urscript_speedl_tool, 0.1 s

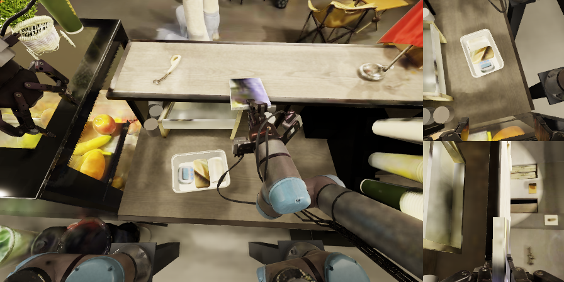R 124 437 355, -12 21 97, -2 -98 21, 20. L -328 329 225, 28 96 -7, -25 0 -97, 83. Camera 747, 0 89 46, 100 0 0

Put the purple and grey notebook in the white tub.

speedl(in_tool([-0.003, 0.070, -0.027, -0.03, 0.01, 0.02]), a=5) # right
rq_move(254) # right
speedl(in_tool([0.000, 0.000, 0.000, 0.00, 0.00, 0.00]), a=5) # left
rq_move(14) # left
